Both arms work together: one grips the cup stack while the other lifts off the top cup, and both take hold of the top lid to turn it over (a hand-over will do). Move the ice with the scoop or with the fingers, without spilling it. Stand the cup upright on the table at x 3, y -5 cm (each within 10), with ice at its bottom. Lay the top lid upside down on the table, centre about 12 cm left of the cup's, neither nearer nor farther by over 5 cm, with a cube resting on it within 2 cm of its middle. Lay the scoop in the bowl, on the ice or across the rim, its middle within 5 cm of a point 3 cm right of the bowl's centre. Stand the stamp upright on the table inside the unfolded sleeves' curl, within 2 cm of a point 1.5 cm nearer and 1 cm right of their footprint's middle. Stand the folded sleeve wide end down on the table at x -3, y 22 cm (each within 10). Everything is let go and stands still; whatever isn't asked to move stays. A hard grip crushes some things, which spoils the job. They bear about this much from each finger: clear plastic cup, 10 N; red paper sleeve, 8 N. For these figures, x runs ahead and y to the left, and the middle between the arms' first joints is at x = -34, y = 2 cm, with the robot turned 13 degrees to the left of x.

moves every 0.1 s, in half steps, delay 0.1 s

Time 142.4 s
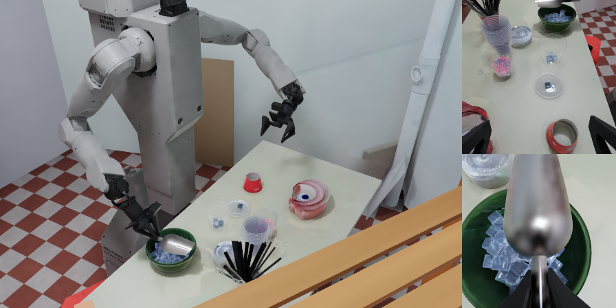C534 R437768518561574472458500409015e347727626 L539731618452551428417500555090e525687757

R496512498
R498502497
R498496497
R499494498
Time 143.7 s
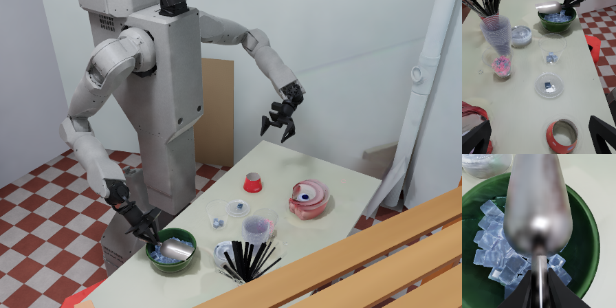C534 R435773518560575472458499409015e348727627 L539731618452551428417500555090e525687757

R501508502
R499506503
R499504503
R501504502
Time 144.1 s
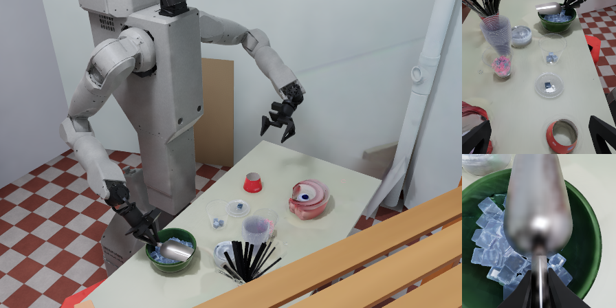C534 R435774518560575472458499409015e348727627 L539731618452551428417500555090e525687757

R501504502
R501504502
R501504502
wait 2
R501500502500500500522
R501500502500500500522
R500500500500500500515
hold
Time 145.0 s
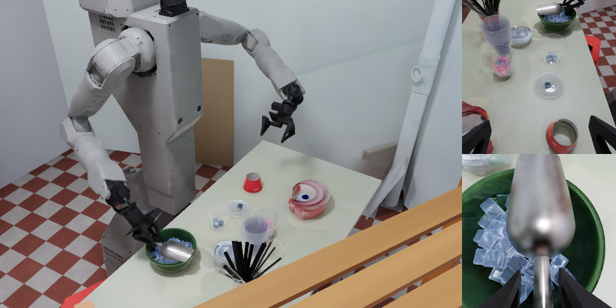C534 R436774518560575472458500409034e348727627 L539731618452551428417500555090e525687757

hold
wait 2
R499482498
R500466500
R493438497
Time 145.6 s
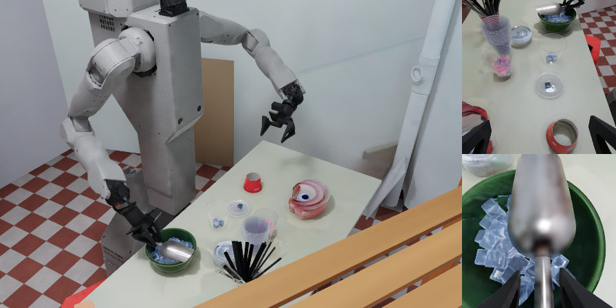C534 R436773518561574472458500409035e348727627 L539731618452551428417500555090e525687757

R488420496
R454404490
R429394485
R424414484
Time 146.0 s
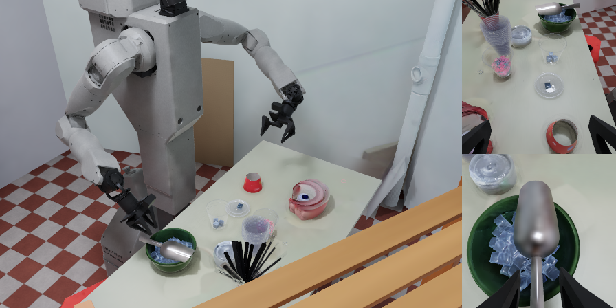C534 R431756517562574472458500409035e344725626 L539731618452551428417500555090e525687757

R443436490
R478470503e498496504
R492492503e510506508
hold
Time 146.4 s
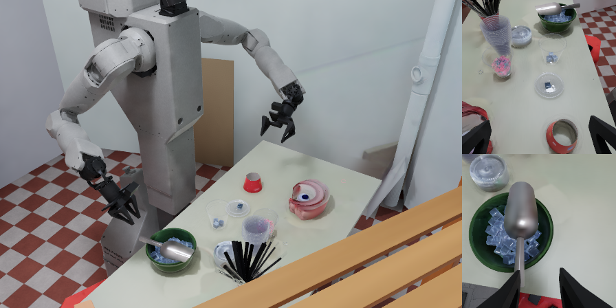C534 R421744514560575471459498409035e337720624 L539731618452551428417500555090e525687757

hold
hold
hold
hold
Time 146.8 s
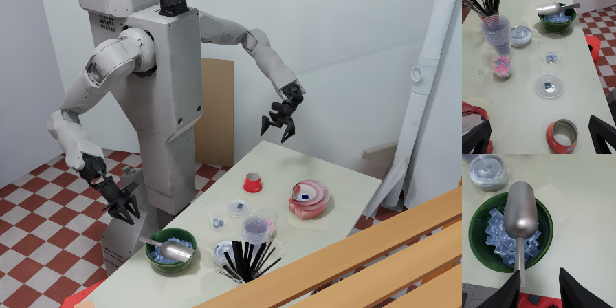C534 R421744515560574471459499409035e338721625 L539731618452551428417500555090e525687757

hold
hold
hold
hold
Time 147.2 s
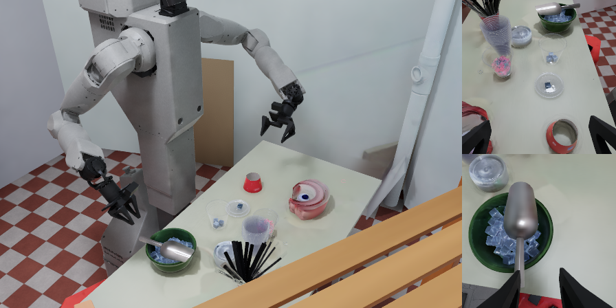C534 R421744515560574471459499409035e338721625 L539731618452551428417500555090e525687757

hold
hold
hold
hold
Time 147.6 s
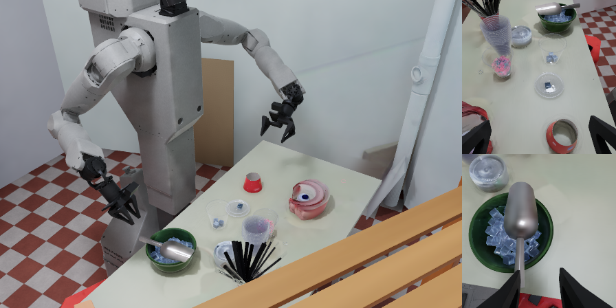C534 R421744515560574471459499409035e338721625 L539731618452551428417500555090e525687757

hold
hold
hold
hold
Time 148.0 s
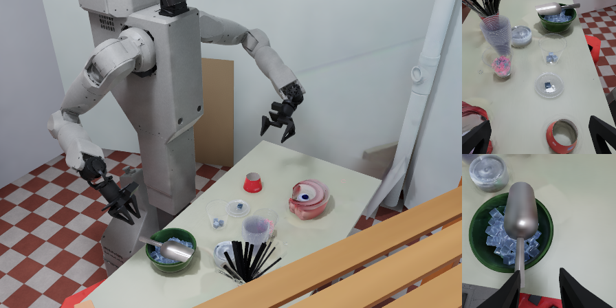C534 R421744515560574472459499409035e338721625 L539731618452551428417500555090e525687757

done
